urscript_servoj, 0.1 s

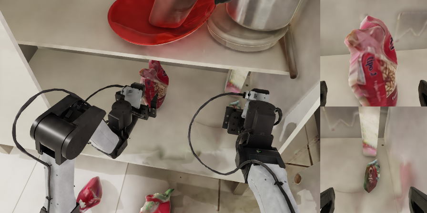R joints 4 67 40 -2 6 1, 375 -223 413, 88 -4 -47, -3 -100 3, 81. L joints -18 114 36 71 -10 -2, 461 111 319, 98 -14 -13, -14 -99 2, 98. Camera -93 -54 1031, 58 11 -81, 18 -98 0
servoj([0.0678, 1.1666, 0.7059, -0.0292, 0.1039, 0.0158]) # right
rq_move(44) # right
servoj([-0.3092, 1.9956, 0.6287, 1.2315, -0.1680, -0.0382]) # left
rq_move(0) # left

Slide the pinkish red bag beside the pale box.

servoj([0.0834, 1.0367, 0.8502, -0.3024, 0.0865, 0.0268]) # right
rq_move(42) # right
servoj([-0.3090, 2.0645, 0.6686, 1.2938, -0.1593, -0.0161]) # left
